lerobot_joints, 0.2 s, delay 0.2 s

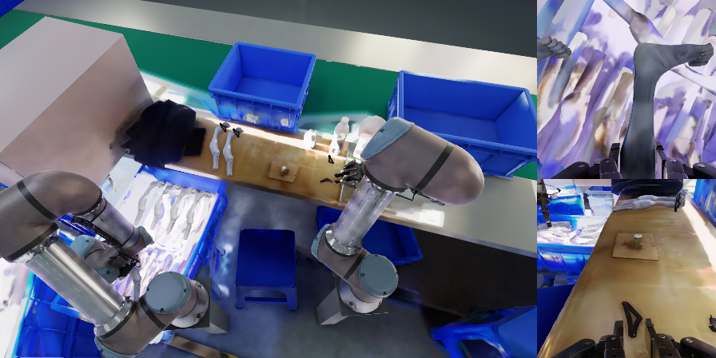R joints 45 -74 128 -112 -47 47, 452 -313 36, 19 76 -63, 97 -24 0, 24. L joints 131 -49 141 -175 -99 -146, 195 596 -176, 1 -18 -98, 14 -97 18, 36. Camera -180 22 1066, 53 -3 -85, -7 -100 -1
{"right_j1.pos": 45.4, "right_j2.pos": -73.6, "right_j3.pos": 128.1, "right_j4.pos": -112.0, "right_j5.pos": -47.5, "right_j6.pos": 47.4, "right_grip.pos": 27, "left_j1.pos": 130.6, "left_j2.pos": -49.2, "left_j3.pos": 140.6, "left_j4.pos": -175.2, "left_j5.pos": -98.7, "left_j6.pos": -146.5, "left_grip.pos": 42}

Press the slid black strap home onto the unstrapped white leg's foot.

{"right_j1.pos": 45.4, "right_j2.pos": -73.6, "right_j3.pos": 128.1, "right_j4.pos": -112.0, "right_j5.pos": -47.5, "right_j6.pos": 47.4, "right_grip.pos": 28, "left_j1.pos": 124.0, "left_j2.pos": -71.5, "left_j3.pos": 138.9, "left_j4.pos": -143.4, "left_j5.pos": -99.7, "left_j6.pos": -159.3, "left_grip.pos": 23}
